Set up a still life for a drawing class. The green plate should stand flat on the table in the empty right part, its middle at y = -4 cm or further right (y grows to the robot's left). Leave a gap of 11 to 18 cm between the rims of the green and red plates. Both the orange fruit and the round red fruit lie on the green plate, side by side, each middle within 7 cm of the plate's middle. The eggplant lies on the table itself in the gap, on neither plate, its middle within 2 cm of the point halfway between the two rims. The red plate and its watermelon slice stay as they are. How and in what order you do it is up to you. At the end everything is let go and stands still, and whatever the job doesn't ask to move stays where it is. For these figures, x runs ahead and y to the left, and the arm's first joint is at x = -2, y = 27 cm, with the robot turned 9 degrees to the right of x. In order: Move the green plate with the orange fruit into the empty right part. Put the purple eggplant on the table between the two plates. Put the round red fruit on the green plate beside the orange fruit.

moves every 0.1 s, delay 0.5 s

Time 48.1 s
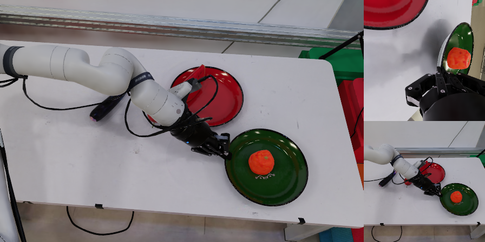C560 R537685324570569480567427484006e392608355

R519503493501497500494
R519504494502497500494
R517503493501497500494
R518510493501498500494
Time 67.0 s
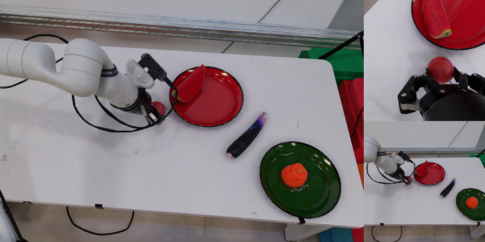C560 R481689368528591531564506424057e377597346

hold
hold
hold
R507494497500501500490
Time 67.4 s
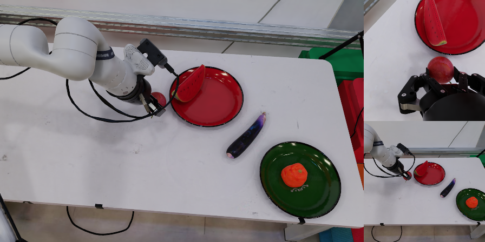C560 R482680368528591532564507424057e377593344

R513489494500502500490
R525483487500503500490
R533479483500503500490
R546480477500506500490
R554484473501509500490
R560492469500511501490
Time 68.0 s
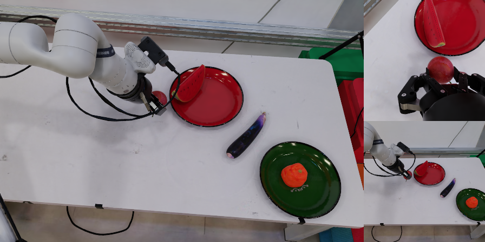C560 R485678367528591531564506423057e381590344

R561498467500512501490
R562501467500512500490
R561502467500511500490
R561502467500510501490
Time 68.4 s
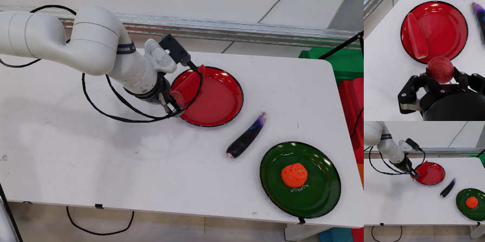C560 R504670358532591528556506417057e397583343

R562501466500511501490
R562501466500511500490
R561502467500510500490
R561503466500512501490
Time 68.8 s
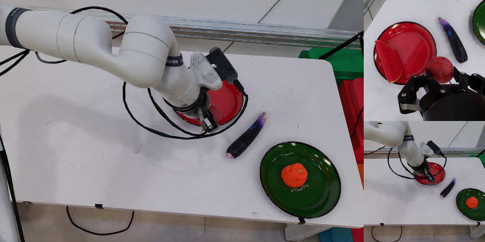C560 R526670347535591524544506410057e416579342

R561503465500513500490
R562504466500509500490
R561505466500505500490
R559507466500504501490
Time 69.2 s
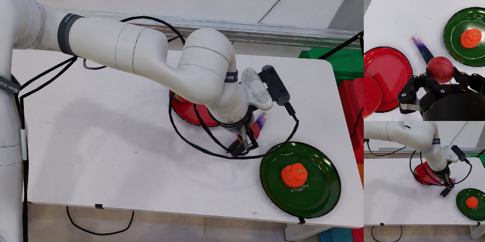C560 R551670334538591518530507405057e439580338

R555510467500504501490
R545519472
R537528476499502500490
R521537486
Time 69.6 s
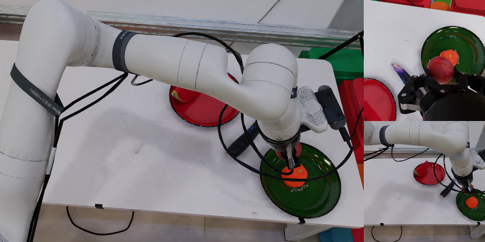C560 R579670320540591513517507402057e463584329

R510541493
R502536498
R501530499
R500520499
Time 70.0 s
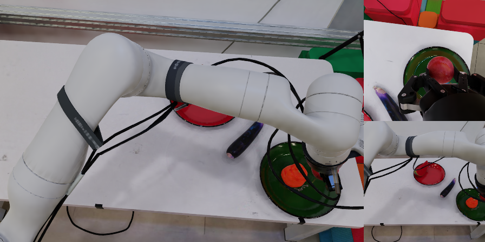C560 R595677311540591512514506401057e478589322

R500513500
R500506500500500500517
R500503500501500500517
R500501500501500500514
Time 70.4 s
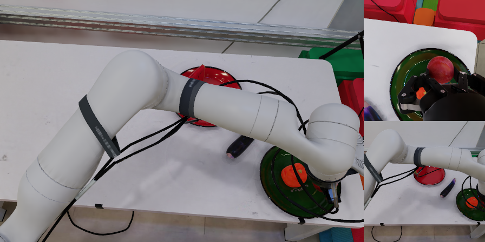C560 R598691309541591511513506401057e483596321

R500500499500501500505
hold
hold
hold
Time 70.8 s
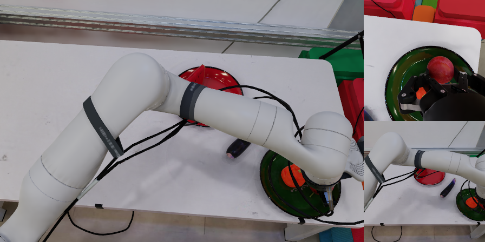C560 R597694309540591511514506401069e484597322

R497493499
R495486498
R489474498
R485467498
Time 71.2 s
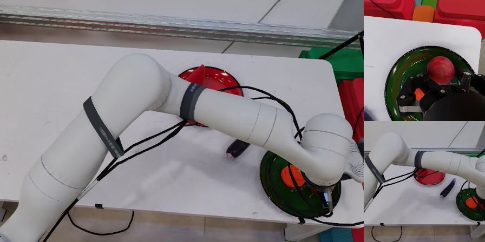C560 R597694309540591511513507401070e483597322

R472463499499496500506
R461463500498493499506
R450466502497492499509
R445471505496490498507
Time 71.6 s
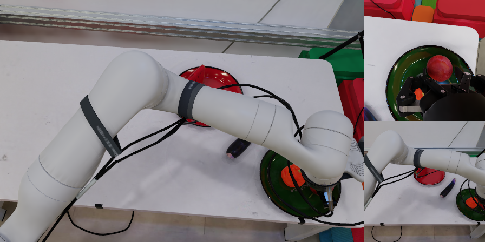C560 R595690308540591511512506401070e480594322

R445474506496490498509
R447475505497491498507
R456478504497492499508
R463482503498494499505
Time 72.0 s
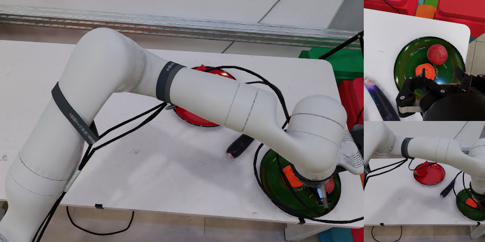C560 R578675307540591511523502403076e466582326

R474487502498496499505
R480491501499497499500
R491495501
R497498500
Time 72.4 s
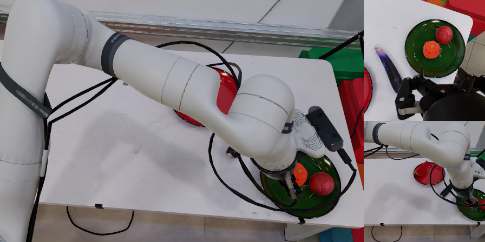C560 R559667308540591512534497406082e451575330

hold
hold
hold
hold
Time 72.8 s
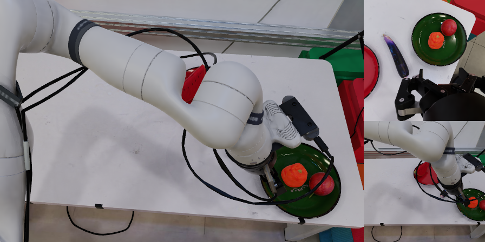C560 R551663309540591512538495408085e442572331

hold
hold
hold
hold
